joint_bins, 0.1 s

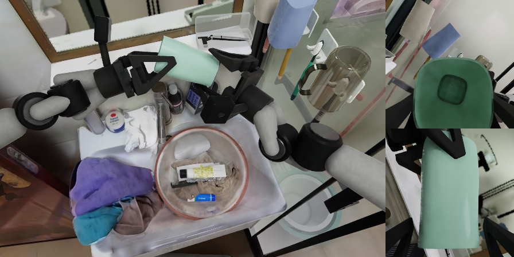R joints 49 116 78 -142 47 -5 10, 440 -53 550, 67 74 1, 36 -33 87, 75. L joints -47 71 -52 -126 108 4 -33, 445 20 570, 34 -93 14, -74 -18 65, 64. Camera 90 -44 954, 48 3 -88, 4 -100 -1

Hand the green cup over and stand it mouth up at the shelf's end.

128 128 128 128 128 128 128 226 128 129 128 128 128 128 127 65
